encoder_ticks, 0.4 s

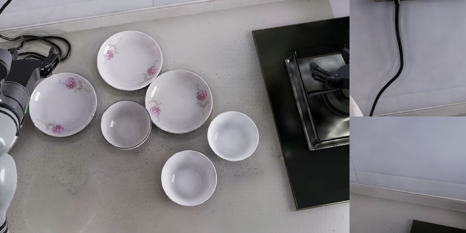R joints 10 113 -47 -115 -130 -90 150, 421 -326 181, 77 21 -60, 26 -97 -1, 66. L joints -28 -116 72 108 161 77 -184, 524 236 194, 80 -10 -59, -14 -99 -2, 66. Camera 119 31 938, 31 -5 -95, -16 -99 0
2156,3329,1515,742,570,1022,3749,66,1734,727,2867,3272,3880,2919,-40,66

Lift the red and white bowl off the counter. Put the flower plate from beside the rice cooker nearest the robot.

2140,3378,1472,696,527,1010,3762,34,1777,779,2877,3358,3807,2981,34,26
